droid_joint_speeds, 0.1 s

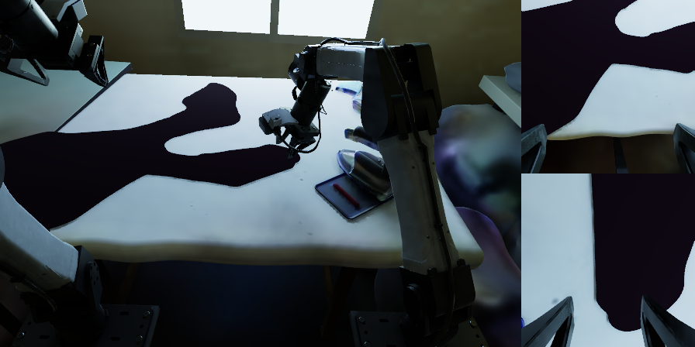R joints 19 134 118 -67 -18 -101, 439 -67 82, 1 33 -94, 85 49 18, 55. L joints 13 76 98 -84 7 12, 273 315 325, 49 -1 -87, -1 -100 0, 98. Camera -219 -2 542, 77 0 -64, 2 -100 2

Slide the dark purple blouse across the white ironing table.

[0.14, 0.52, 0.54, -0.39, 0.06, 0.12, 0.45, 0.00, 0.00, 0.00, 0.00, 0.00, 0.00, 0.00]
